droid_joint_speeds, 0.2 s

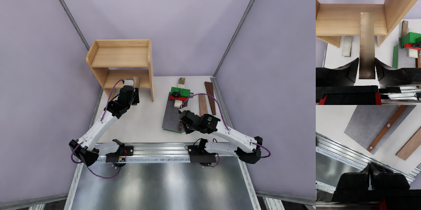R joints 61 55 62 -73 14 33, 103 -162 193, 42 23 -88, 43 -90 -3, 0. L joints -33 65 68 -35 -25 -16, 310 183 280, 88 -5 -48, -5 -100 2, 51. Camera -180 11 964, 52 1 -85, -1 -100 -1

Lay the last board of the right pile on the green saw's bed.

[0.00, 0.00, 0.00, 0.00, 0.00, 0.00, 1.00, -1.19, -0.29, -0.39, 0.00, -0.49, -0.45, 0.58]
